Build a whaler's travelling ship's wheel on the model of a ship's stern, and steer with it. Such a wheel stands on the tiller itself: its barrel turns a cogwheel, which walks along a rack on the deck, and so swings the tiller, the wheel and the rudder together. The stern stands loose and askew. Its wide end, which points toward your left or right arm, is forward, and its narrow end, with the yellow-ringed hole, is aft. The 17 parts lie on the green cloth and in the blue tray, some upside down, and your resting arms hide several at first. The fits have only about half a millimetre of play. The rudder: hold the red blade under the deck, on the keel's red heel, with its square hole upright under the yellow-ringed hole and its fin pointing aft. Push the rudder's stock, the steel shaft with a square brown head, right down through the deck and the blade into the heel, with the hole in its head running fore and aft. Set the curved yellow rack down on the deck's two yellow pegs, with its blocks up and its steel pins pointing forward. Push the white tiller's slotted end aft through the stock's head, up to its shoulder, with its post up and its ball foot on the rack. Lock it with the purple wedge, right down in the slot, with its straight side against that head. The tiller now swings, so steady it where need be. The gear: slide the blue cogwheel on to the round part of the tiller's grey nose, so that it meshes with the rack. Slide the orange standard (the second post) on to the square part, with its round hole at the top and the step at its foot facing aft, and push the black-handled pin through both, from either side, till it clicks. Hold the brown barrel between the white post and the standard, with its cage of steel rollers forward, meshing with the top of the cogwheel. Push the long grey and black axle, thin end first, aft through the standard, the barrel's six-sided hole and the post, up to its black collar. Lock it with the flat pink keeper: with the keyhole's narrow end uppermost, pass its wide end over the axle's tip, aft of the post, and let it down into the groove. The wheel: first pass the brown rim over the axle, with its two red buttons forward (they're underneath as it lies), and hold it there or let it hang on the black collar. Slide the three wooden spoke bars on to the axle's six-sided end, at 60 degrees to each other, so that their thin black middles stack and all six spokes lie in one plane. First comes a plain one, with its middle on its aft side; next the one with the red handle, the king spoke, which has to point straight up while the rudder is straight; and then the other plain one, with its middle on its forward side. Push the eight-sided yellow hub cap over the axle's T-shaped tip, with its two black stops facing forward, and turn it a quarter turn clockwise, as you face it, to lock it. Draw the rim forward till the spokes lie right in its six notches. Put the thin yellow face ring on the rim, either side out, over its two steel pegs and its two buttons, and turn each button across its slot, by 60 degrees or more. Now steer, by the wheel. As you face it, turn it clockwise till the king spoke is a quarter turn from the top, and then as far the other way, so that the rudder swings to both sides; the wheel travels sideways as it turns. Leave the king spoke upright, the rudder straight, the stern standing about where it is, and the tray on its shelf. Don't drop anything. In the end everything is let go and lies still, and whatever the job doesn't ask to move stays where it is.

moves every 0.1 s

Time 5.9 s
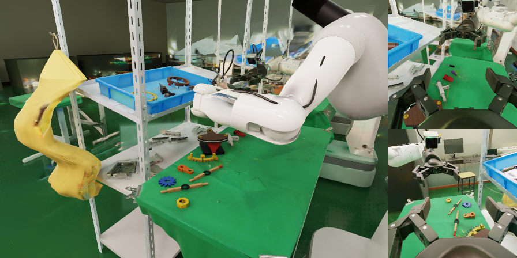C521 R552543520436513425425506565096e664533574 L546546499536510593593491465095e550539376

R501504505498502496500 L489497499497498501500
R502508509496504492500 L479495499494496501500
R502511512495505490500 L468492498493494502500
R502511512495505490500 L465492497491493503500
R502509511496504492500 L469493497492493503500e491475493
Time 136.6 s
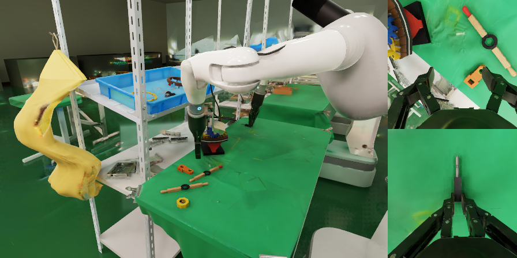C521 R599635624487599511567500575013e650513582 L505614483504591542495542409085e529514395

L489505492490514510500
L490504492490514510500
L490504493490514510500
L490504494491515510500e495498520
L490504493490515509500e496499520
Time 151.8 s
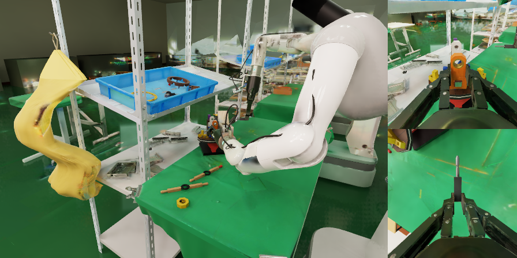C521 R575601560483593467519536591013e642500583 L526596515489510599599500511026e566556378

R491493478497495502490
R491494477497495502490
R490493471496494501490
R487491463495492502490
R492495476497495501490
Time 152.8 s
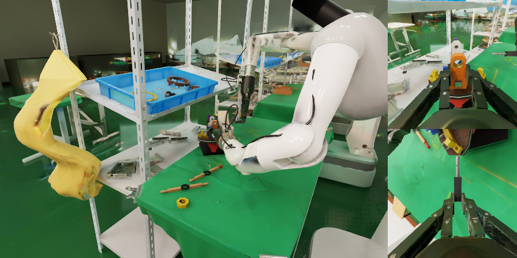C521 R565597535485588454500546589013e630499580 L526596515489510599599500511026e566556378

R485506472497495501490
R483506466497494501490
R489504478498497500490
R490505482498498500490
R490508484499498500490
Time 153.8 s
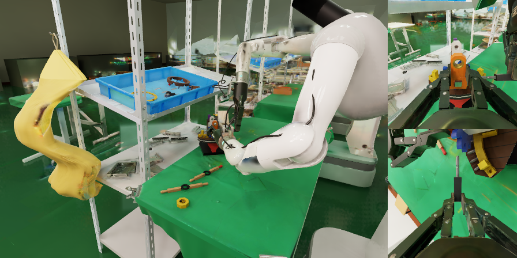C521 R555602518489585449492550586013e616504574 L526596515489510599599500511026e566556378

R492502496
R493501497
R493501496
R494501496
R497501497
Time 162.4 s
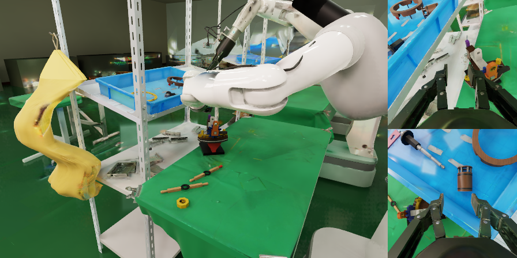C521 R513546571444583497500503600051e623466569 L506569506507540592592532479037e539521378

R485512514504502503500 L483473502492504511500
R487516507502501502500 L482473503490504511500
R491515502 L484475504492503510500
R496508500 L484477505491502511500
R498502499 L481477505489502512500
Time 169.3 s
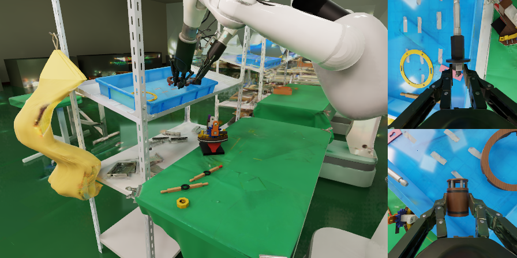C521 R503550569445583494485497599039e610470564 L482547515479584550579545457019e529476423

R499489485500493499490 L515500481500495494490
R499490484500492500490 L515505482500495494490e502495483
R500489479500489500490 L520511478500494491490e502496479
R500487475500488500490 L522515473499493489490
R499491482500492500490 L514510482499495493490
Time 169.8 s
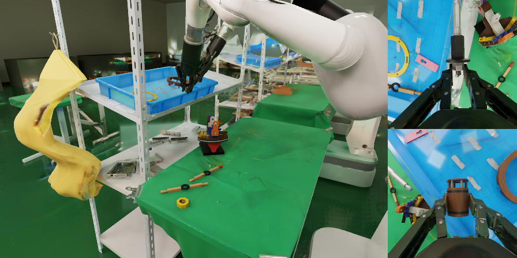C521 R503545559448584485467496594039e604469558 L492551503487587547589531467019e529475413

R500493482500492501490 L514512483499496493490
R502494480500489501490 L518516479499494491490
R503493476500487501490e490501490 L521522474499493490490e502503479
R501496482499492500490 L514515483499496493490e503499484
R504500483500492500490 L513513484499496493490
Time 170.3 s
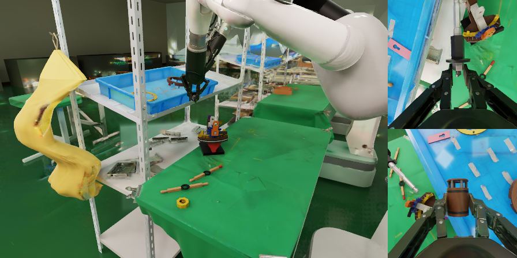C521 R504543550451584478451494587039e600469554 L500558493496589544595518474019e529476405

R506502480500490501490e504501505 L517516482499494491490
R506501477500487502490 L521523475498493489490
R503500486500492502490 L514516483499496492490
R505501485499492501490 L514516484499496492490
R506501483500489502490e504503506 L518519481498494491490e503504486
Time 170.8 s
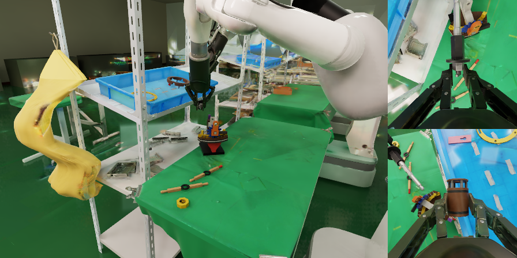C521 R507543542454583470436492576039e601470556 L509567484505591542598502482019e529480400

R507503480500489502490e505503507 L521524476497493489490e504505483
R505501486500492502490 L514515485499496493490
R505503491500492503490 L514516486499495493490
R506506488501490504490 L519521484498494490490
R507507485500489505490 L522526480497494488490
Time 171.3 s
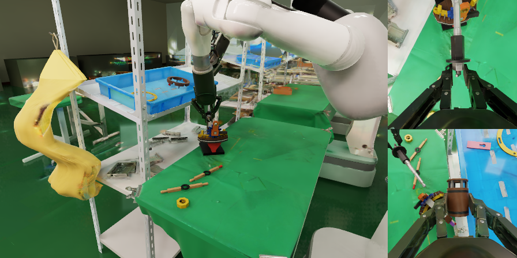C521 R511546534456582464424487563039e605472560 L518577476516590540599486491019e530484394

R504503491500492504490 L515517487498496492490
R504507493500493504490 L515517490498495492490e501503495
R505510489501490506490 L520522490498494490490e500505497
R508513489501489506490 L523528487496493489490
R504507494500494504490 L514517493498496493490
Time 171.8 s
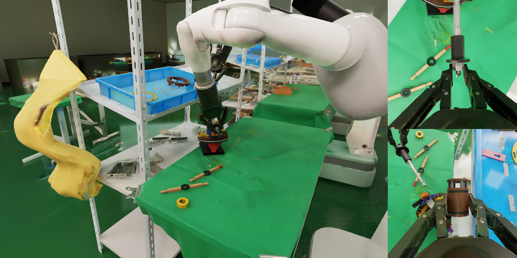C521 R514550530456579458416480550039e610476566 L526586470526589537596472501019e530487393

R505512494501492506490 L515517496498496493490
R509519490502487511490 L520522496496494490490
R513527491502485512490 L516519501496495491490
R511527493502486513490 L507509512498498495490
R510527493503486512490 L502503511
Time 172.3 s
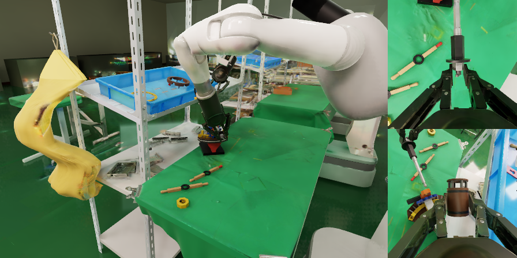C521 R519562525453573450412461526039e620489576 L532594471534587535592461508019e528492397

R511528493503486512490 L502501504
R509527494502487512490
R509525497502488510490
R505515498501492507490
R503511498500494506490
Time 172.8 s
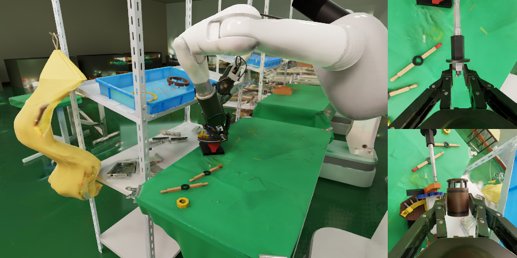C521 R523574522452568444416445506039e625502579 L532594472534587535592461508019e527492398

R502511498501494506490 Le501494500
R503512499501495505490 Le501494500
R501506500500497503490
R500505502
R499504501499500501490
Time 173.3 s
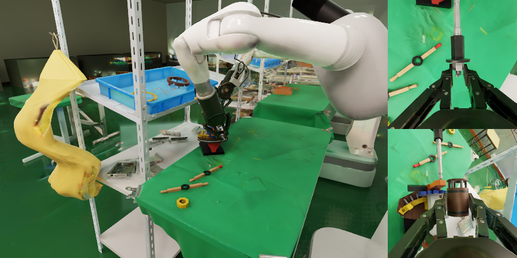C521 R525579522452565442420440498039e626507579 L533594472534587535591460509019e527491398

R499506499499499502490
R498506500
R499506501
R499504500500499501490
R498501500
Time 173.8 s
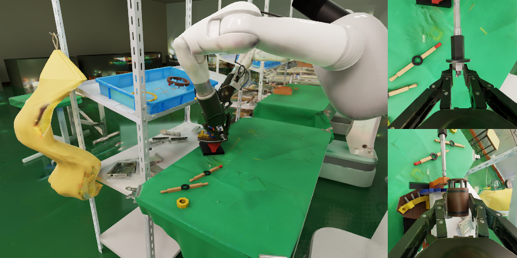C521 R525582523452565441421438497039e627510578 L533594472534587535591460509019e527490398

R499499499
hold
R499498499
R499498499
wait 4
R501503499
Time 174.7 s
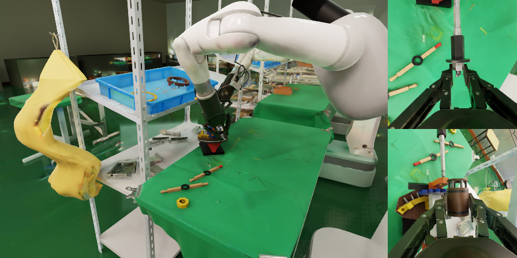C521 R524582523451564441422438497039e626510578 L533594472534587535591460509019e527490398

R503505499500500502490
R503506499
R502505502
R500502502
R499501503
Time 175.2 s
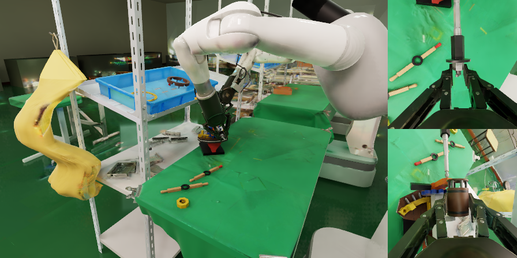C521 R525584522450563441423437497039e628512578 L533594472534587535591460509019e527490398

R499501504
R500500503
R500501501
R499502501
R499503500
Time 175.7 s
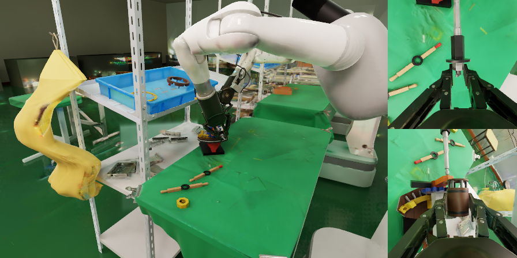C521 R525585523450563441423437497039e628512578 L533594472534587535591460509019e527490398

R500503500
R500504500
R500503500502500500490
R499503500505500501490
R499503501507500501490
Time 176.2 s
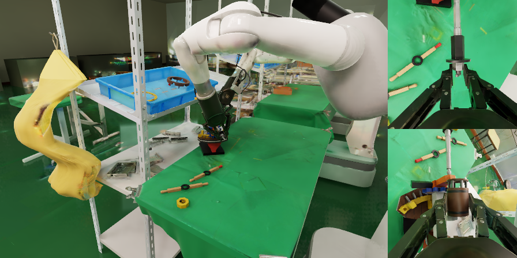C521 R525586522450565443423437495039e629512579 L533594472534587535591460509019e527490398

R500504502507501501490
R500503502506500501490
R500502502504500501490
R499500502
R500499503
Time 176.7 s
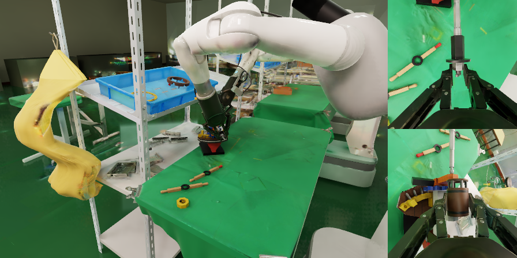C521 R525587522449568447423436491039e630510579 L533594472534587535591460509019e527490398

R500499503
R500500502
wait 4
R499503500
R499506500
R500508500
R500509499
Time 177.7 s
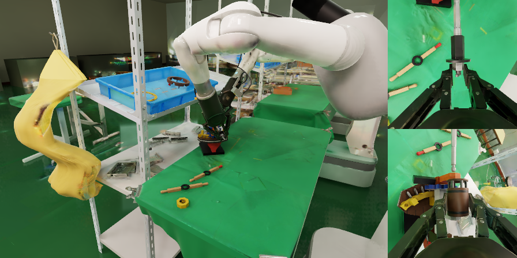C521 R525589523449569448423436491039e630511579 L533594472534587535591460509019e527490398

R500508499
R500508499
R500507499
R500507499
R499504499
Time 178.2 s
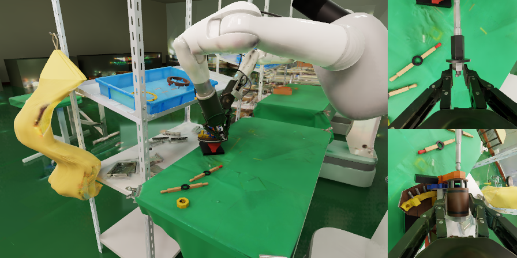C521 R525592523449569448423436491039e630512579 L533594472534587535591460509019e527490398

R499502500
hold
hold
hold
L501500501500499501490
hold
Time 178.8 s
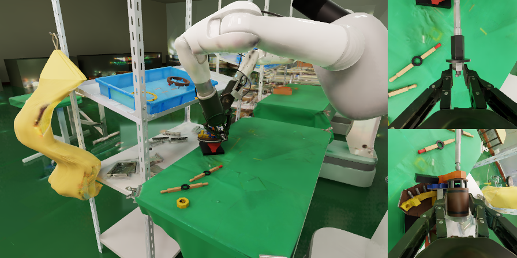C521 R525593523449569448423436491039e630513579 L533594472534587535592461509019e528490398

L500500500501500502490
L500501500
L501501501500499502490
L501500502
L500500503
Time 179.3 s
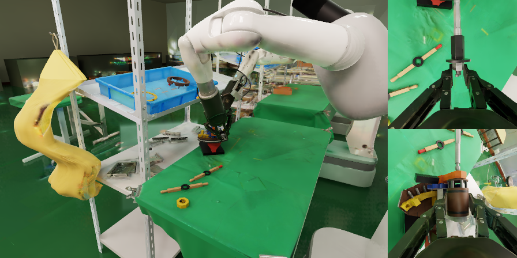C521 R525593523449569448423436491039e630513579 L533594473532588536593463509019e528489396

L500500503501499501490
L500500506
L500500507
L499500510
L500500513
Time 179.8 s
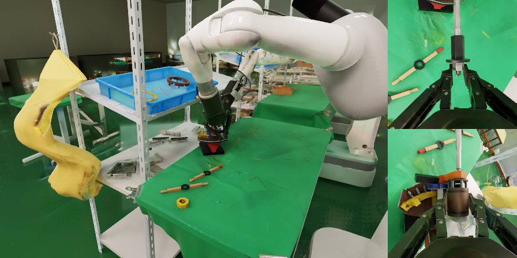C521 R525593523449569448423436491039e630513579 L532595476531588537593464509019e528489398

L500500514
L500500512
L501499509
L501499508
L500499509
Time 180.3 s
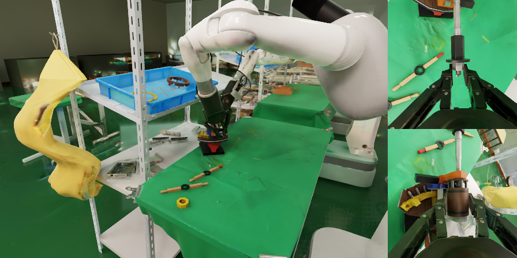C521 R525593523449569448423436491039e630513579 L532595480531588537593464509019e527489402

L500500509
L501500509
L501500506
L500499504
L501499502
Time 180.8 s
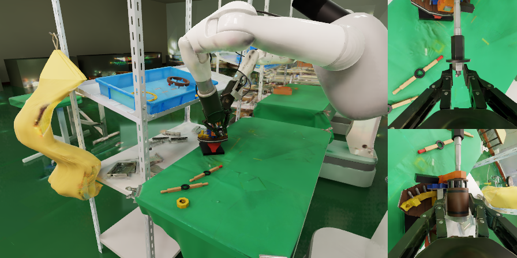C521 R525593523449569448423436491039e630513579 L532595482531588536593464509019e526489404

L501499502
L501499502
hold
hold
hold
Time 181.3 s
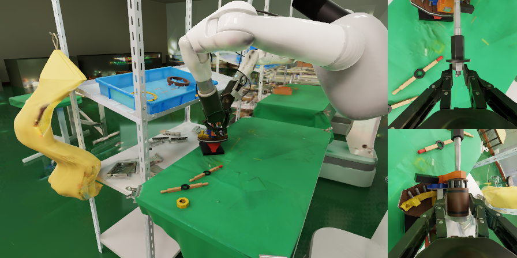C521 R525593523449569448423436491039e630513579 L532595483531588537593464509019e526489404

hold
hold
R500500499500500499514
R500500500500500499513
R500500500500500500511
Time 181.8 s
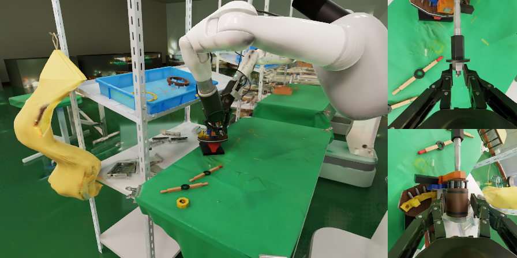C521 R525593523450569448423437491049e629512579 L532594483531588537593464509019e526489404

hold
hold
hold
hold
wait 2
L499500505
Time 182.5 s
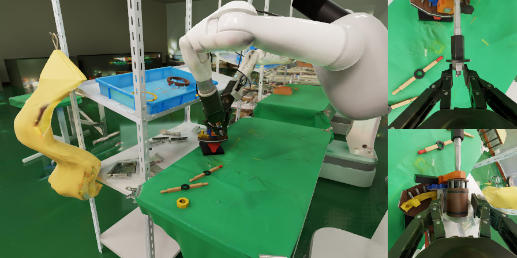C521 R525593523450569448423437491051e630513579 L532594483531588537593464509019e526489404

L498500510
L498501515
L499501515
L500501510
L501500507
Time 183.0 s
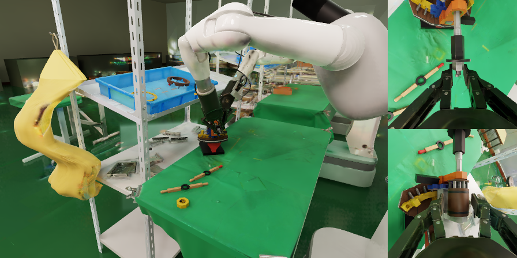C521 R525593523449569448423437491051e630513579 L531594489530588537593464510019e525489410

L501501507
L501501508
L500501506
L500500504
L501501504
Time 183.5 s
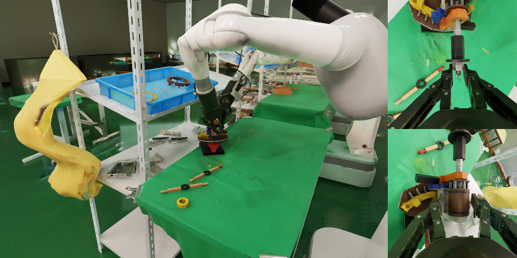C521 R525593523449569448423437491051e630513579 L530594492530588537593464510019e525490413

L501501505
L501501506
L501501504
L501500503
hold
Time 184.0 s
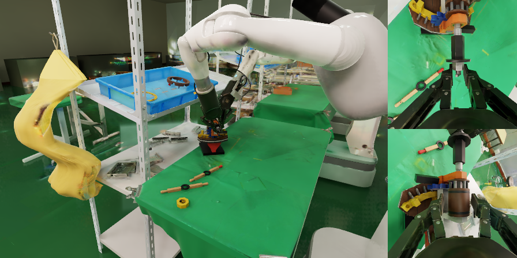C521 R525593523449569448423437491051e630513579 L530594493530588537593464510019e525490414

hold
L501501502
L501501503500500498490
L501500503500500497490
L501500503500500497490
L501500503500500497490
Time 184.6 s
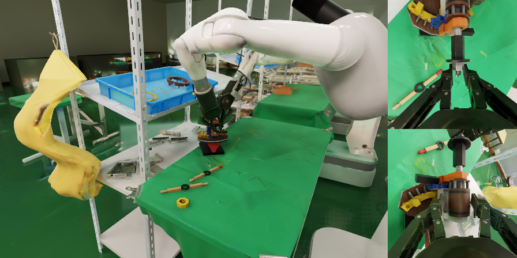C521 R525593523450569448423437491051e630513579 L530594495533587537591461510019e525491417

L501500503501500497490
L501500503501500497490
L501500503500500497490
L501500504500500497490
L501500504501500497490
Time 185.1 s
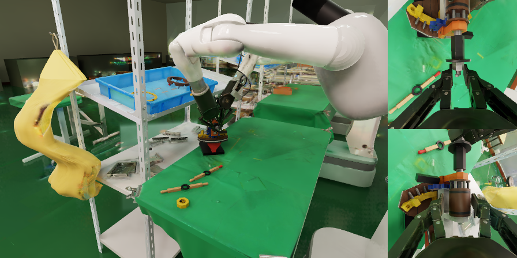C521 R525593523450569448423437491051e630513579 L530594496537584538589456510019e524495422

L502500503501500497490
L502500503500500497490
L501500504500500497490
L501500504500500497490
L502500504500500497490
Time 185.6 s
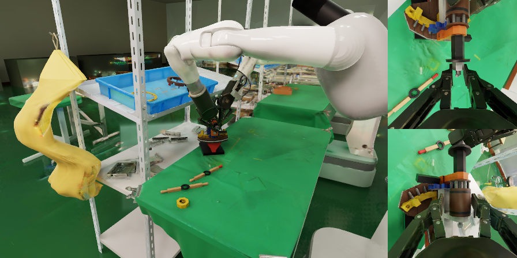C521 R525593523450569448423437491051e630513579 L530594498541582539587451510019e525498428

L502500503501500497490
L501500502
L501500502e501499506
L501500502
hold
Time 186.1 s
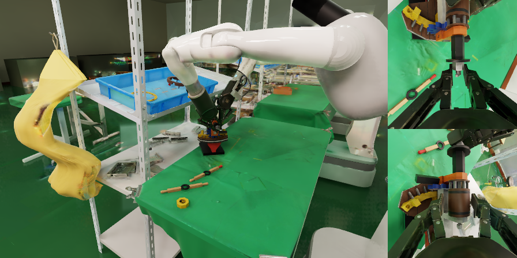C521 R525593523450569448423437491051e630513579 L530594498543581540586449510019e525499431

hold
hold
hold
hold
hold
